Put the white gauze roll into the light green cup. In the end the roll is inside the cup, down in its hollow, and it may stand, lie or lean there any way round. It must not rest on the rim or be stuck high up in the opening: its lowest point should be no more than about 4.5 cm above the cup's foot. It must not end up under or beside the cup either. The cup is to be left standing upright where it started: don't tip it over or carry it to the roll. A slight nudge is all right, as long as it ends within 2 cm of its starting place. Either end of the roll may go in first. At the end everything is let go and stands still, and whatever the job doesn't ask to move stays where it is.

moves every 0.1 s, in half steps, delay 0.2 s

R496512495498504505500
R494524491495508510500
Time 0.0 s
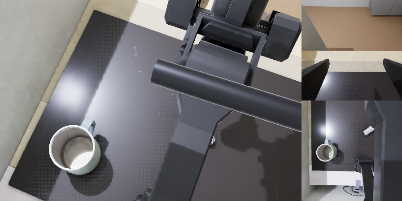C573 R536634330528565571593498464086

R487552479490518519500
R481576469487524527500
R476594456482534531500
R475600448480538531500
R474600439479540528500
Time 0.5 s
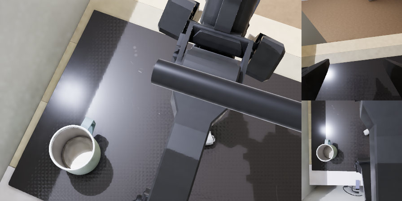C573 R533646325526575561587508452086

R474600435480542525500
R476594428480544521500
R478594423479546519500
R480588417477546513500
R483584414478546509500
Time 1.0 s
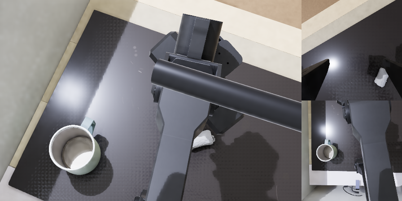C573 R526670308527589536561513422086

R487574417483544505500
R490566420484540502500
R494542442488528498500
R498526462492518497500
R500510483497508499500
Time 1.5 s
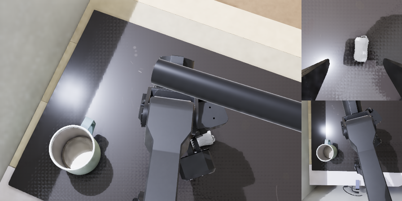C573 R523688288531595510528501404086

R500504494
hold
hold
hold
hold
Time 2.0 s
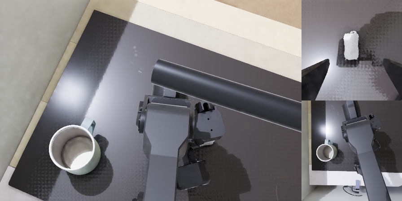C573 R523690284532595506522498403086

R504504505499498498500
R509510507
R514528509501498491500
R518540512503496486500
R512546508503496490500
R507542506
R503532501
